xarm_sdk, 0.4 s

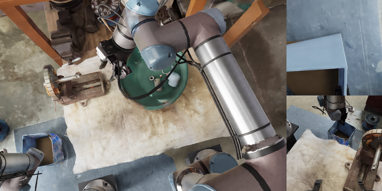R 425 68 372, -16 46 -87, 91 41 5, 51. L 280 656 -198, 30 -7 -95, 20 98 -1, 5. Camera 120 22 1148, 24 -6 -97, -26 -97 0
right.set_servo_cartesian([424.7, 68.5, 371.7, 176.5, -29.1, 115.7])
right.set_gripper_position(498)
left.set_servo_cartesian([279.6, 655.6, -197.9, -179.2, 17.8, 169.0])
left.set_gripper_position(47)

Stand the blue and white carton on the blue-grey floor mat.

right.set_servo_cartesian([424.5, 68.4, 371.6, 176.4, -29.0, 115.8])
right.set_gripper_position(502)
left.set_servo_cartesian([278.9, 655.1, -204.8, -179.0, 17.9, 169.1])
left.set_gripper_position(429)
